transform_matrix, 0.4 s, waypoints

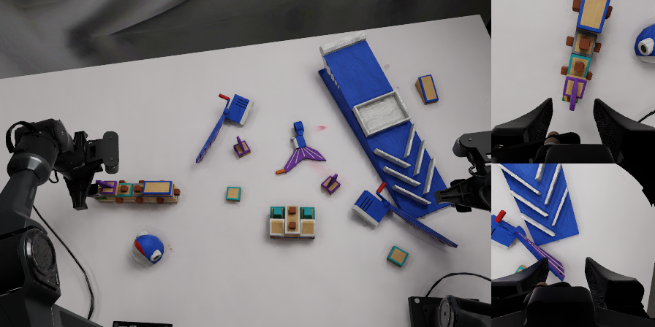R 203 -355 140, 16 -3 -99, -1 -100 3, 48. L 337 372 102, 3 2 -100, -100 -7 -3, 52. Camera -4 -1 843, 42 6 -91, -8 -99 -10
right matrix: 0.986 -0.008 0.164 0.203 -0.002 -0.999 -0.034 -0.355 0.164 0.033 -0.986 0.140; gripper: 0.048
left matrix: 0.073 -0.997 0.031 0.337 -0.997 -0.072 0.018 0.372 -0.016 -0.032 -0.999 0.102; gripper: 0.052

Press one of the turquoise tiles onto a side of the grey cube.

right matrix: 0.987 -0.006 0.163 0.203 0.000 -0.999 -0.034 -0.356 0.164 0.034 -0.986 0.140
left matrix: -0.128 -0.992 0.002 0.339 -0.992 0.128 0.003 0.377 -0.003 -0.001 -1.000 0.083; gripper: 0.053
